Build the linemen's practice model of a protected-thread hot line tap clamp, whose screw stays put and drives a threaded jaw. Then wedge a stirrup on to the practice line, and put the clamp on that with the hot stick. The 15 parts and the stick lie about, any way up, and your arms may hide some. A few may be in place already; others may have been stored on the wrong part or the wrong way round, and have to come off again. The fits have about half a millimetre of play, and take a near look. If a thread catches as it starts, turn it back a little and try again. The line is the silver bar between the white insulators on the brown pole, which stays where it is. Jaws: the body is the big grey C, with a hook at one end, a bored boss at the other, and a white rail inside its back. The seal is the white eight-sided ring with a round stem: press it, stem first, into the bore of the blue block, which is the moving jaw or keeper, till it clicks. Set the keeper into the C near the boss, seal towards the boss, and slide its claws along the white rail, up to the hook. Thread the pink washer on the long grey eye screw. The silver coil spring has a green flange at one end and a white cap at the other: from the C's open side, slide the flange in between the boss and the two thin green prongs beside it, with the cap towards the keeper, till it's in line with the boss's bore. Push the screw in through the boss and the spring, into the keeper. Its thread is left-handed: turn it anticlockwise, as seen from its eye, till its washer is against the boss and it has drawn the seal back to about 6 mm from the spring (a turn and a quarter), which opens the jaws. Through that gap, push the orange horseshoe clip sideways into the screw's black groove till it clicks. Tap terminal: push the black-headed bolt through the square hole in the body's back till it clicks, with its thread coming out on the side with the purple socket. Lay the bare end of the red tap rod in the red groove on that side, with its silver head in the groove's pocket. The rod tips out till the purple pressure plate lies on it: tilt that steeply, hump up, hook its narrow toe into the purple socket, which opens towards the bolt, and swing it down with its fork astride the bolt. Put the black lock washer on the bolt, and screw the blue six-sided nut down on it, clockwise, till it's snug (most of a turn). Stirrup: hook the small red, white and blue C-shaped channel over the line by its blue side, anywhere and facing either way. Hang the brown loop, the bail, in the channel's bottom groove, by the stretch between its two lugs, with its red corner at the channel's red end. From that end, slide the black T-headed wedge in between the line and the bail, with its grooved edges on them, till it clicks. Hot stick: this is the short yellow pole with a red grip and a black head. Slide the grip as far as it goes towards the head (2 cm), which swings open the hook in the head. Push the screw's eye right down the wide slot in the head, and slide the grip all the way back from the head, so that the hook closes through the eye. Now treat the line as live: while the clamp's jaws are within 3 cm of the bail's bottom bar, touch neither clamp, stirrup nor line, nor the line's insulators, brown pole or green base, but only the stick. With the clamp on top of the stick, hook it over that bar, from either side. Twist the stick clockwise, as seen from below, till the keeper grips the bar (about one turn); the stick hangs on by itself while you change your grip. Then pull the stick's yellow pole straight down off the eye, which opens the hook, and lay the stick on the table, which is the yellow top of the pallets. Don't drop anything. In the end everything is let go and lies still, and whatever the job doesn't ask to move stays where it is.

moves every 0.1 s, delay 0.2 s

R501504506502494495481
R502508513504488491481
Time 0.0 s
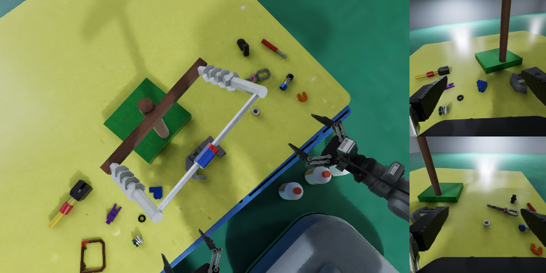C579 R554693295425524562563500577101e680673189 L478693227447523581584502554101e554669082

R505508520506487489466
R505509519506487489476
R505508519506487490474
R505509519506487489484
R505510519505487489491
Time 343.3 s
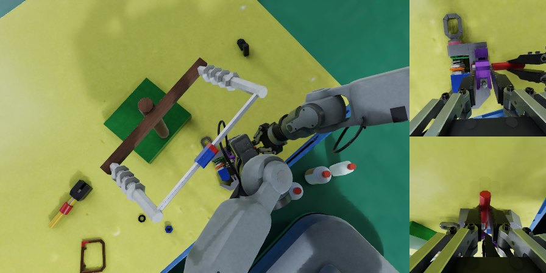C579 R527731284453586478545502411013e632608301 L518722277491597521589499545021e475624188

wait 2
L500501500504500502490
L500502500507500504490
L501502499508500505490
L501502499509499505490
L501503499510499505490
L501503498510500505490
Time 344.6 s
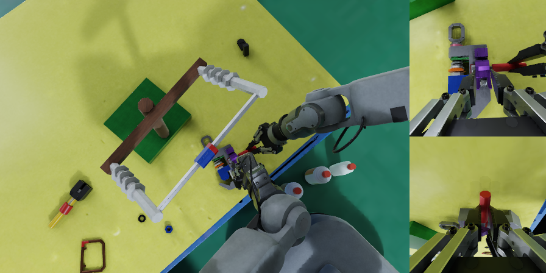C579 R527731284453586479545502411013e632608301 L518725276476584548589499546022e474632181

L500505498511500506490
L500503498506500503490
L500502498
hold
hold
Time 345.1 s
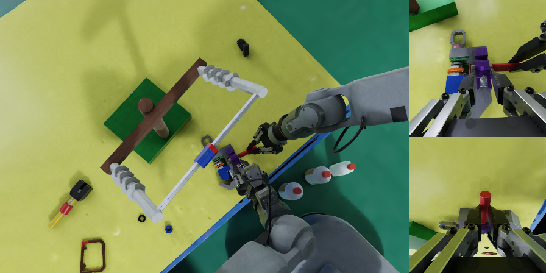C579 R527731284454586479545502411013e632608301 L519726276470573561589499545022e474637179

hold
L499500500500500500514
L499500500500500500510
L499500500500500500507
R498500508
R498500508
R498500508
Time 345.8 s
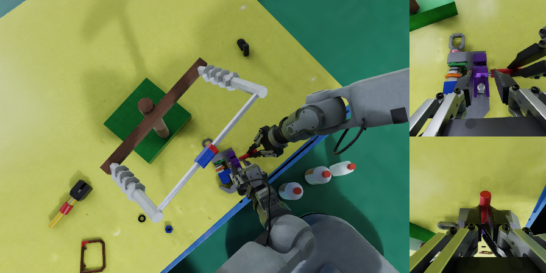C579 R528731281454586477546501411013e632608301 L519726276470573561589499545030e474637179

R498499507
R499499507
R499500507
R499500508
R498499508
R499499507
R499500507
R499500508
R498499508
R499499507
R499500507
R499500507
R499499507
R499499507501501501514
R499500507501501501514
R499500508502501500511
R499500508
R499499507
R498499506
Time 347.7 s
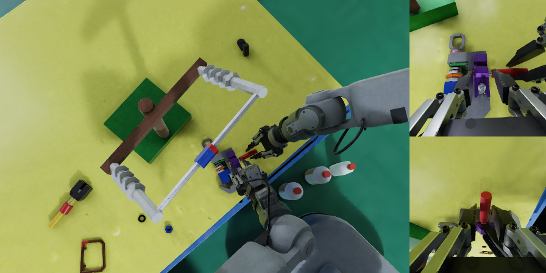C579 R528731282454586477546501411025e632608301 L518726276470573561589499545030e474637179

R498499506
R498499506
R499499506
R499499506
R499499505
R499499505
R499499505
R499499504
R499500503
R500500502
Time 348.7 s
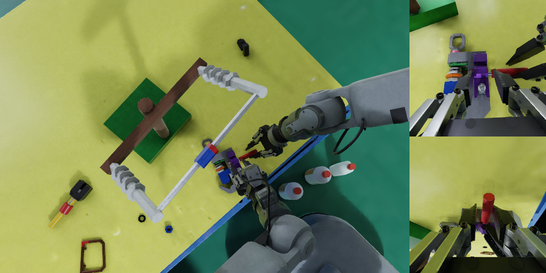C579 R527731282454586478546502411025e632608301 L518726276470573561589499545030e474637179

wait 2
L503490491
L506480482
L497482478498502499518
L483489478496503498518
L473492480495502498512
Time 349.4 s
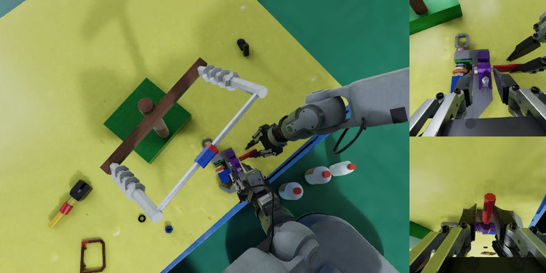C579 R527731283454586478546502411025e632608301 L518722271470574560589500545033e472634175

L473495482495503498507
L471497484495503498505e489488462
L469499484495502499500e491490463
L470498486496502498500
L469498486496503498500
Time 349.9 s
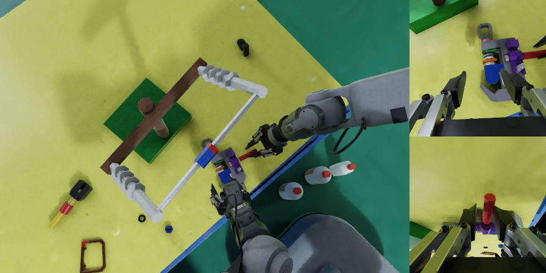C579 R527731283454586478546502411025e632608301 L505721260475581554592502540051e465625159

L467498486496502498500
L467500484495502498500
L466499484495502499500
L466499485495502499500e500493475
L468500485495502498500e501494477
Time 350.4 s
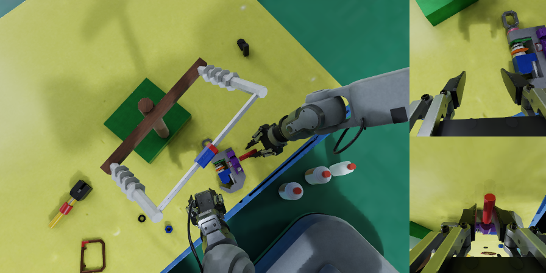C579 R527731283454586478546502411025e632608301 L490721252481586547594501535052e463618144

L466499486496502498500
L466498487496502499500
L465499485495502499500
L466500484495502499500
L465500484495501499500
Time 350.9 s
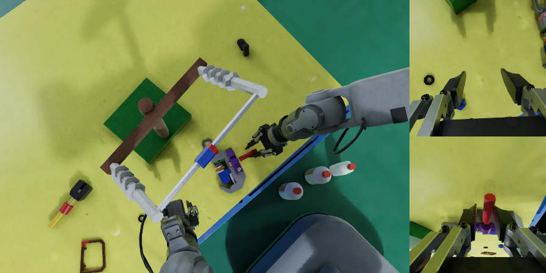C579 R527731283454586478546502411025e632608301 L474721244487591539596501529052e463613134

L466501484495502499500e500481499
L466500486495502499500e499479503
L468500486495502500500
L478500491497501500500
L484504494498501499500
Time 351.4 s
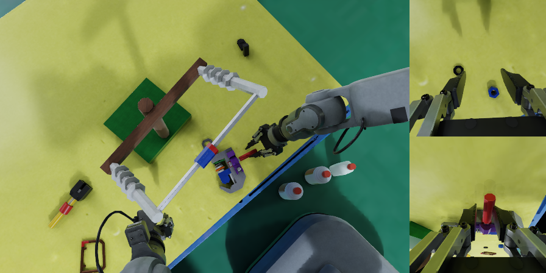C579 R527731283454586478546502411025e632608301 L458722236491595531597501525052e463606132

L487507496498501499500e499485513
L487508496e499482517
L489505496498501501500
L491505496
L494504498
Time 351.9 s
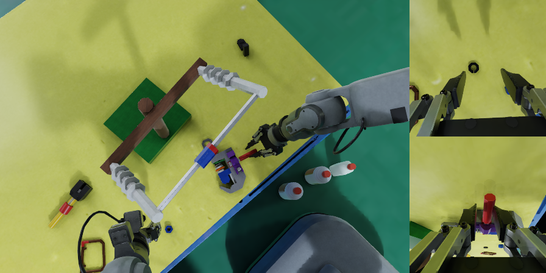C579 R527731283454586478546502411025e632608301 L451724233493596528597500523052e463601136

L495504498499501499500e500486515
L495505498e501482519
L491503497
L495503497
Le500496506
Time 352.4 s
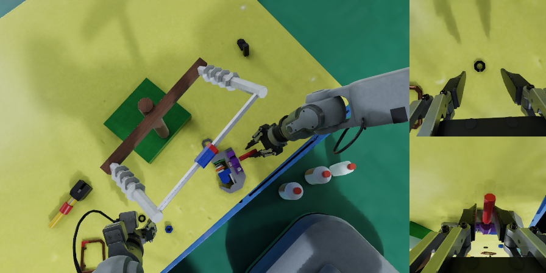C579 R527731283454586478546502411025e632608301 L448726232494596526597500522052e463597141

Le500496506
hold
hold
hold
hold
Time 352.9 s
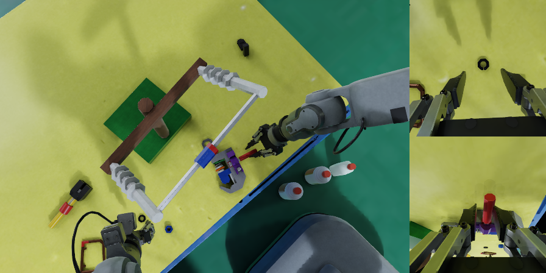C579 R527731283454586478546502411025e632608301 L447727231494596526597500522052e463595142

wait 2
L500503503499501500487
L501507505499501500487
L501511503500500500491
L501512502e501496518
L500508502e502490519
L497506499
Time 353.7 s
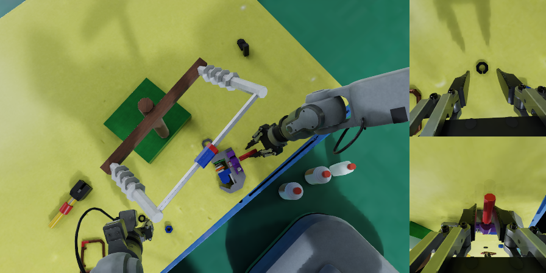C579 R527731283454586478546502411025e632608301 L448730233494596526598500522040e463596145

L497507499
L499508500
L501509500e501498514
L500509501e502497515
L499507499
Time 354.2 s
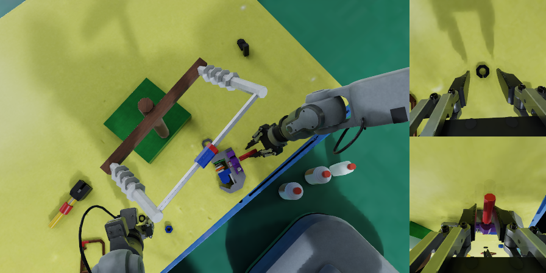C579 R527731283454586478546502411025e632608301 L447733234494596526598500522040e463595151

L498504499
L500503499
hold
hold
L501501499
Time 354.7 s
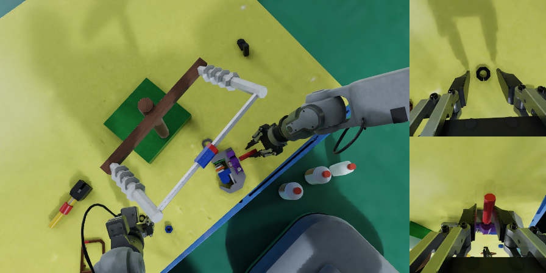C579 R527731283454586478546502411025e632608301 L447735235494596526598501522040e464594155

L501501499
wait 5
L501501499499500500461
L501501499499500500461
L500500500500501500474
L499500500500500500480
L498500500500500500480
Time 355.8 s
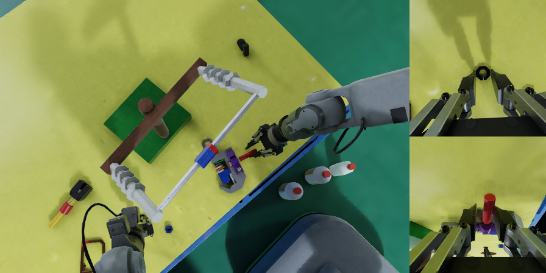C579 R527731283454586478546502411025e632608301 L447735234494597526598500521022e464594155

L498500500500500501480
hold
hold
hold
hold
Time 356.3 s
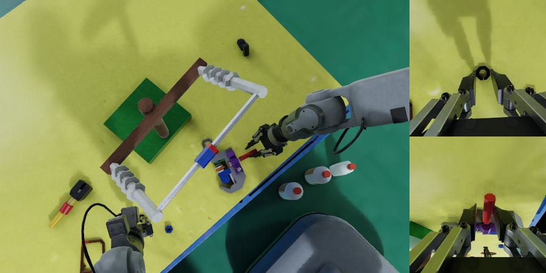C579 R527731283454586478546502411025e633608301 L447735234494596525598501522022e464594155

R506487504 L503486501
R513474507 L505473502
R508478504495502500500 L515472510501498500490
R502491498490505499500 L525480515
R500497500490506499500 L533485517501499499490e505486512
R500498501490506499500 L532487519501498500490e505487516
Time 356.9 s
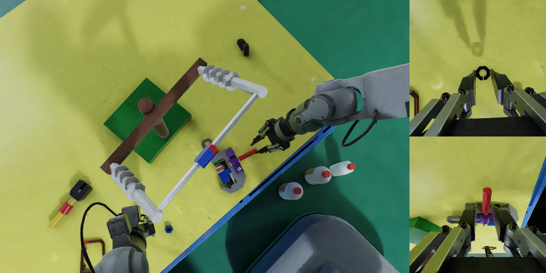C579 R531724285453585475543497410025e638605301 L451728236493597525597501524022e465589154

R500497500489507499500 L530490517500498501490
R499497500489507499500 L533491517500498500490
R499498500490506499500 L534489520501498500490
R499498500490506498500 L534490520
R499498500489506498500 L533491519501499500490
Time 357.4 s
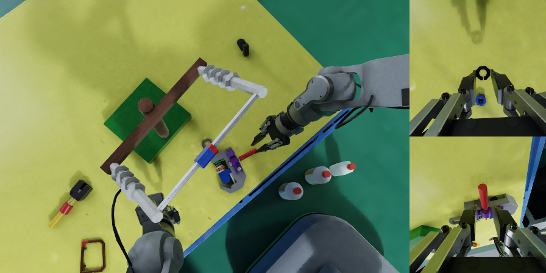C579 R530723284451580465532479408025e639607301 L467723243491597524596501529022e467585160

R498498499489506499500 L533491519501498500490
R498498499490506499500 L534491519501498499490
R498498498490506499500 L534492518500498499490
R497498498489506499500 L533492518500498500490
R498499498489506498500e491501501 L535491519501498500490
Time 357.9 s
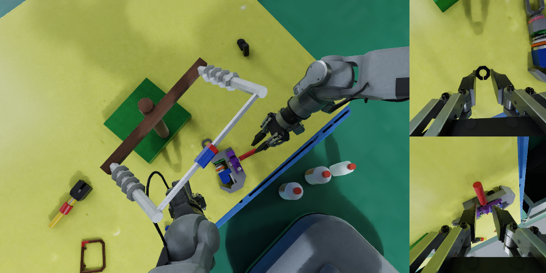C579 R530721284449574456521461410025e638610301 L483719251490597524594501533022e469584169

R497499499490506498500e490499501 L534492518501498500490
R498499499490505499500 L534492518501498500490e503511515
R499499499489506499500 L534492518501498500490e502515514
R499501498489506498500 L536492519501498498490
R497499497490506498500 L536493519501498499490
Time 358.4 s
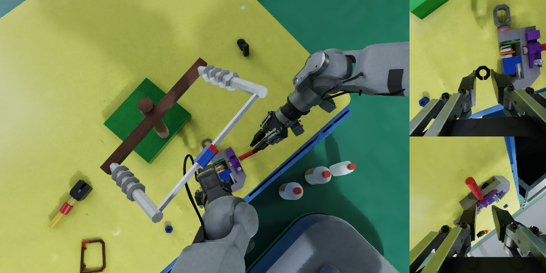C579 R529720284445565448510443418025e636611301 L498716259488596523592503538022e472586179

R496498498490506499500e490501501 L533493520501498500490e504522517
R497498497490505499500e489499501 L532494518500498500490e500529513
R500502499494502499500 L522497513
R499500499494503499500 L515505510
R499500497493504499500 L509512507e498528503
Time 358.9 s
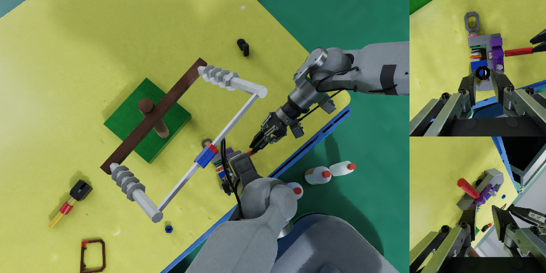C579 R528719283440557443501430429025e633613301 L514713266487597523591503542022e474595187

R498499497493503499500 L510513506501499500490e497534501
R498499498494503499500e490497501 L511512505
R497499498496502500500e489494501 L508508506
R500501498497501499500 L505505505
R498499498491505499500 L502502504e497520496
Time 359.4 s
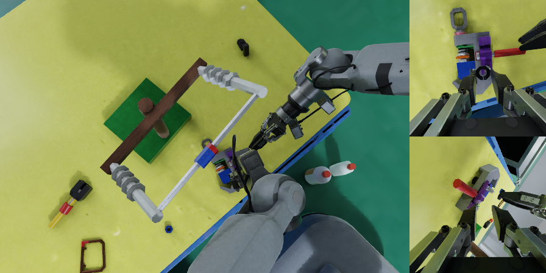C579 R527719283437551441496422437025e631615301 L519719269487596523590502543022e475605190

R497498497486508498500 L500500503e496522493
R498500496484509498500e490507500 L502500502
R496498497484509498500e487505500 L501498503
R499502497485508497500 L499498502
R498500498485508498500 L499498502e498511496
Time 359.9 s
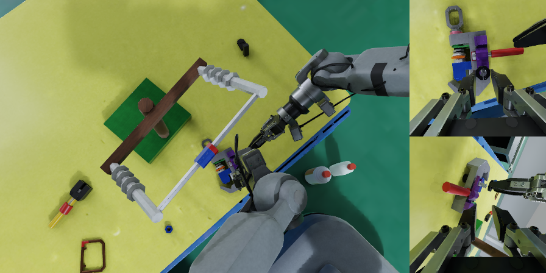C579 R526717283431540440487411456025e629617301 L520720269487596523590502543022e474611189

R497500496484508498500e489507499 Le498513495
R495498497484509498500e485504499 L502500501
R500502496492504498500
R502502497
R500500498
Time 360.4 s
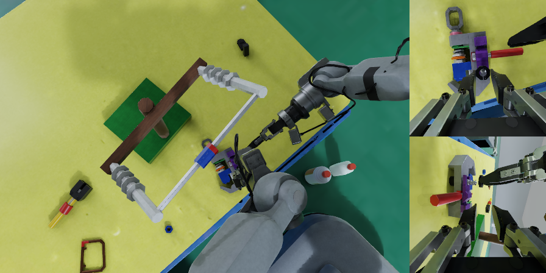C579 R524717282423526442479404483025e624620301 L520720270487596524590502543022e474614188

R499499498
R499500498
R500500498
R500500497
R500500497
R500500497
R500500497
R500500497
R500500498
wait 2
L500502501500499499490
L501504502500498499490
L501505501
L502505500e500511499
L501505500e500512498
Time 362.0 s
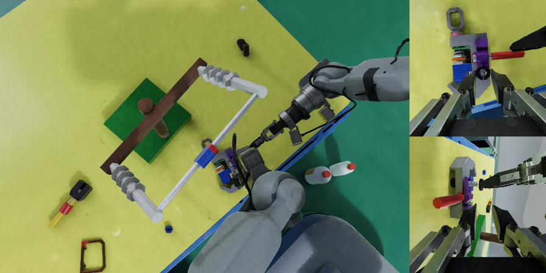C579 R525717282423526442479403484025e624621301 L520721270487596524590501544022e474615188

L502505500
L501504500
L500504500
L501505500
L501507500
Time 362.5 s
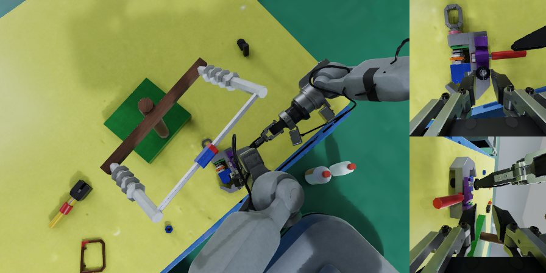C579 R525717282423526442479403484025e624621301 L520723270487596524590501544022e474619187

L501508499e501511499
L500509499e501512498
L501505499
hold
hold
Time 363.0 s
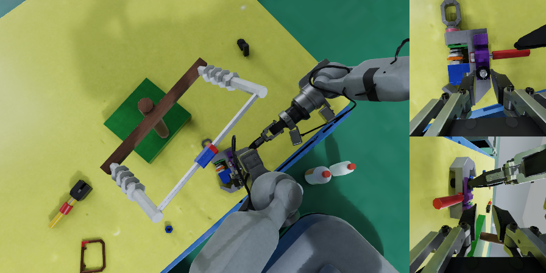C579 R525717282423526442479403484025e624621301 L520726270487596524590501544022e474622187

hold
L501500500500500500514
L501500500500500500514
L501500500500500500511
hold
hold
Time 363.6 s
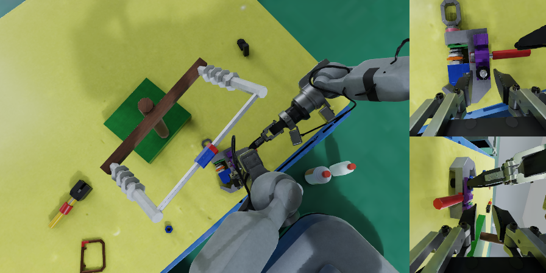C579 R525717282423526442479403484025e624621301 L520726270487596524590501544032e474622187

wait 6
L501487496
L502475493
L491476487502500501513
L480486479504500501513
L478493476503500501509e484499464
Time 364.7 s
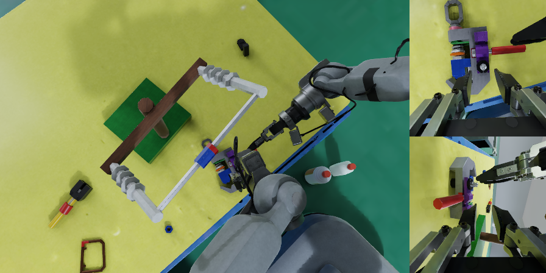C579 R525717282423526442479403484025e624621301 L520720268487596523590501545036e473620184

L478498475502500502508e487502464
L478501475503501501506
L478503475503501501500
L477505473502500501500
L477506473502500501500
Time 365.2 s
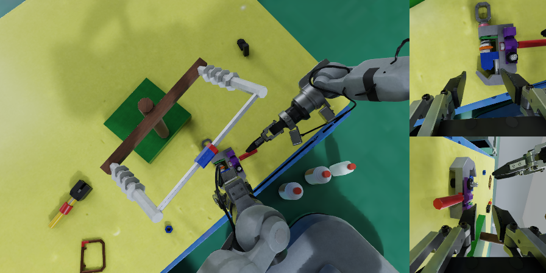C579 R525717282423526442479403484025e624621301 L508717257484594530589501545051e466618166

L477506473502500502500
L478506473502500501500e497504458
L477506472502500501500e499505455
L477505475502500501500
L479504476503500501500
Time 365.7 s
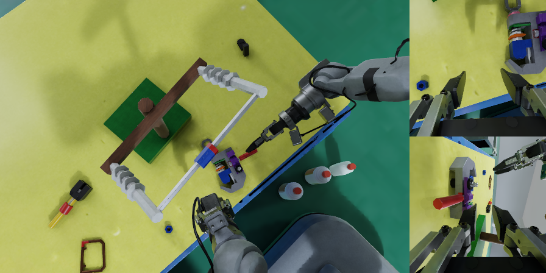C579 R525717282423526442479403484025e624621301 L495719245482592535589501545051e463618147

L477505473503500501500
L478506472502500501500
L477506473502500501500
L478507475
L480507476501499501500e510501468
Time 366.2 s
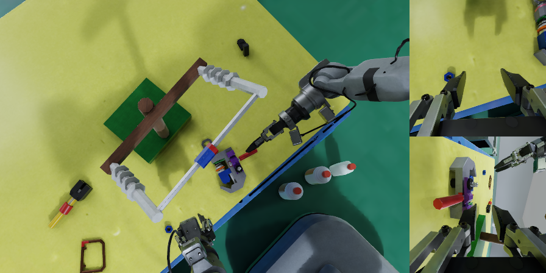C579 R525717282423526442479403484025e624621301 L483720234479589541590500544051e464616127

L485504484e508503476
L490507489501500500500
L489507495
L488509493
L491508494500499500500
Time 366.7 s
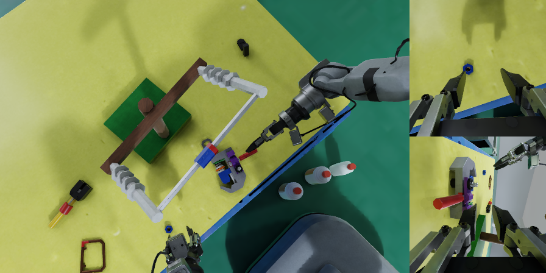C579 R525717282423526442479403484025e624621301 L475723226478587544590500544051e468616115

L493507494
L494507494
L494506495500500501500
L493506495
L495506494
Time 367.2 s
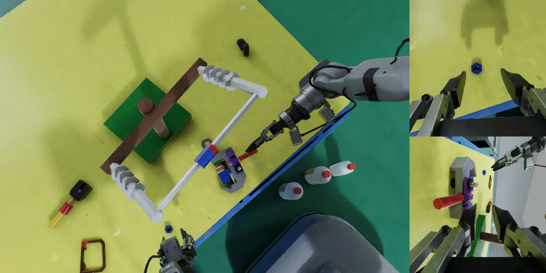C579 R525717282423526442479403484025e624621301 L471725225478587545589500545051e468616113

L496504496
L499503497
L500502498
L500502498
L500502498
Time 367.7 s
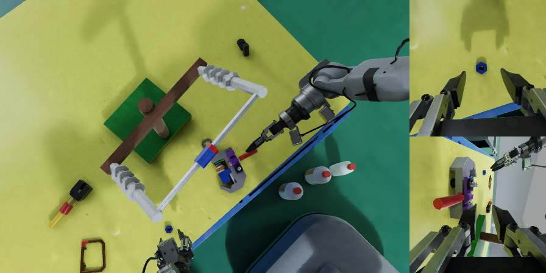C579 R525717282423526442479403484025e624621301 L469727224477586545589501545051e469616112

L500502498
L500502498
L500502498
L500502498
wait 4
L499504501501500500486
L498508502501499500486
L498511502500499500491
